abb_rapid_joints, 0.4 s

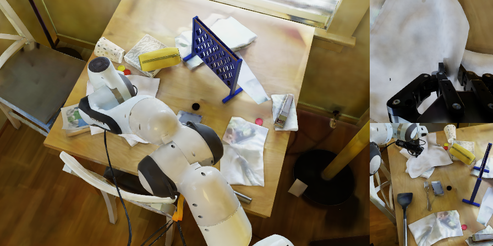R joints 33 54 2 -75 -2 129 5, 612 423 50, 0 0 -100, -53 85 0, 21. Camera -84 164 1367, 45 0 -89, 0 -100 0
MoveAbsJ [33.3,54.0,1.8,-74.7,-2.5,128.8,4.7], vmax, fine, tool0;
g_MoveTo 21.0;

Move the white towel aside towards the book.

MoveAbsJ [33.7,42.1,1.6,-87.9,-3.0,137.5,5.6], vmax, fine, tool0;
g_MoveTo 0.2;
